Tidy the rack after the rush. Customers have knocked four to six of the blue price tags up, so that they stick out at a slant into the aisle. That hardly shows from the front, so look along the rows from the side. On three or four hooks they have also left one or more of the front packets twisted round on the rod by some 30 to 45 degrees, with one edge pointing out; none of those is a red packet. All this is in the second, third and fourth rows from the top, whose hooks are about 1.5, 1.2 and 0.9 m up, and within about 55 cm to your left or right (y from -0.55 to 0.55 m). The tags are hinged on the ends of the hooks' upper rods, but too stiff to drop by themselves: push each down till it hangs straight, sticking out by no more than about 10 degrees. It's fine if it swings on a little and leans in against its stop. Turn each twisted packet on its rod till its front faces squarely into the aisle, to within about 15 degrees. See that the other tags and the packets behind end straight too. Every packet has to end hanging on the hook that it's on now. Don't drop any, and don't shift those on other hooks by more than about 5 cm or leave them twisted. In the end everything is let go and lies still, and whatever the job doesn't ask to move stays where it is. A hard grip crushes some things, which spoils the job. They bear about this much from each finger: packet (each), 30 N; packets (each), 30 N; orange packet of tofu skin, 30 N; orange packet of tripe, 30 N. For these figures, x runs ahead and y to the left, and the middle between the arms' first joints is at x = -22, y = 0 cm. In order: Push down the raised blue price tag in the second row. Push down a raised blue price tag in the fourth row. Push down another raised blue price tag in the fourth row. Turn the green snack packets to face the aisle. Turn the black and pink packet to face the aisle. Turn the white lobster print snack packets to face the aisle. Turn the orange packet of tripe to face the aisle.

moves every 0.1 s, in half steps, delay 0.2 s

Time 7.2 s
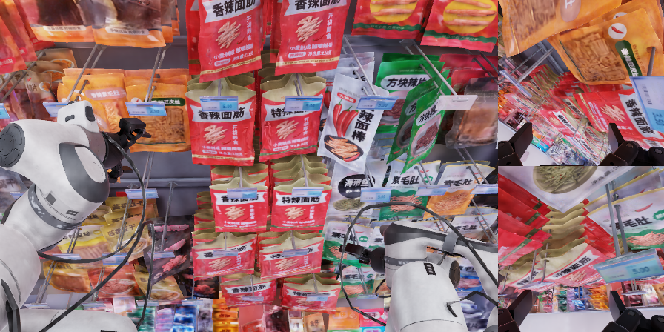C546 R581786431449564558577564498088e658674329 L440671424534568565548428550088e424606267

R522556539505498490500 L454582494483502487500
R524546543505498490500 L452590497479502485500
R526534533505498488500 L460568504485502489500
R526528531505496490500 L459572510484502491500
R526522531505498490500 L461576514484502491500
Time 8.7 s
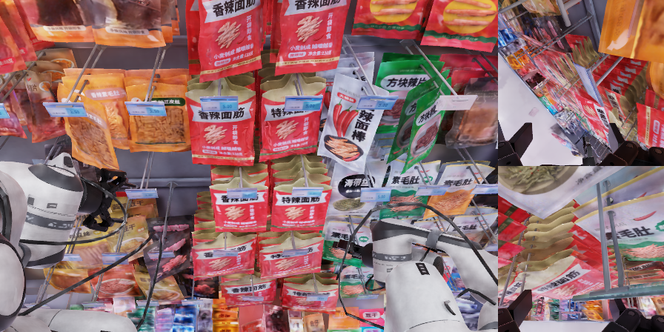C546 R580795442451564559579561499088e656684339 L428711419549574546530436571088e418592299

R524508497 L443604521496494502500
R524508493 L449590521
R525504475 L447594521500494504500
R526500459 L445596521502494504500
R526498459 L449578519504496506500
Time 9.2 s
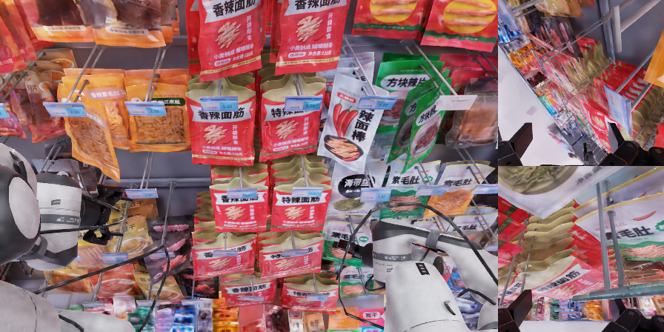C546 R580795442451564559579562499088e656684338 L423726420550573546524437574088e417591317

R531482444500500494500 L445584517504494508500
R534468432502500492500 L443590517508492508500
R533470440503498490500 L449574515506494508500
R539450442503498488500e512424459 L447582511506494508500
R543432450501498488500 L443588511508492508500
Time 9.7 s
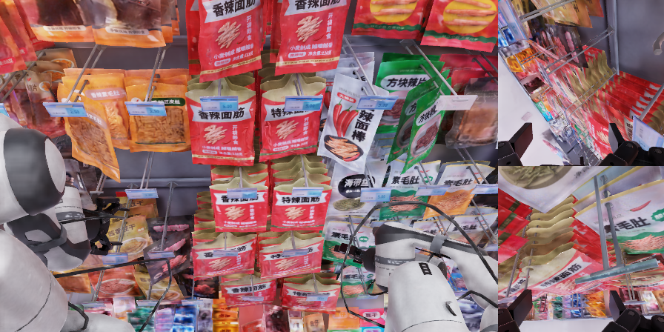C546 R581793436451564560577563496088e657682333 L419738421548571551519435574088e418592334

R543428454499500488500 L443584509508492508500
R544418458493504490500 L440594505508490508500
R548408465490506491500 L438600503507490510500
R550400471490508493500 L436604503507488510500
R546426470490506491500 L444586501505492510500
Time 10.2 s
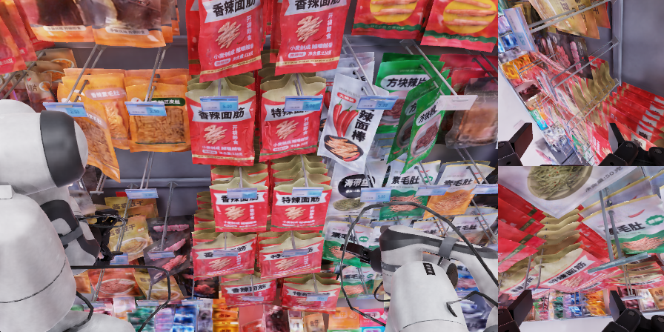C546 R584781432453564561578562494088e658671328 L416750422545569557514432572088e419598350

R548428469488510493500 L446590499506492508500
R550426467484514495500 L446592499508490508500
R554414471484520499500 L444602497508488508500
R550434473486514495500 L452588495506492508500
R546432468484516497500 L454596492504490508500
